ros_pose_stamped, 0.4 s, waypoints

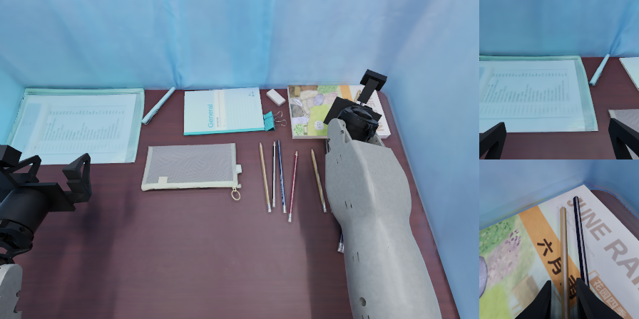R 627 -356 35, 67 -38 -64, -50 -87 -1, 22. L 446 256 141, 93 2 -37, 2 -100 -1, 89. Camera 250 -69 553, 43 -1 -90, -1 -100 0
right_pose: {position: {x: 0.6269, y: -0.3555, z: 0.0348}, orientation: {x: 0.875, y: -0.234, z: 0.410, w: 0.105}}
right_gripper: {position: 0.0216}
left_pose: {position: {x: 0.4458, y: 0.2556, z: 0.1406}, orientation: {x: -0.828, y: -0.003, z: -0.560, w: 0.010}}
left_gripper: {position: 0.0891}

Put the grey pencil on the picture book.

right_pose: {position: {x: 0.6271, y: -0.3528, z: 0.0331}, orientation: {x: 0.876, y: -0.230, z: 0.410, w: 0.104}}
right_gripper: {position: 0.0245}
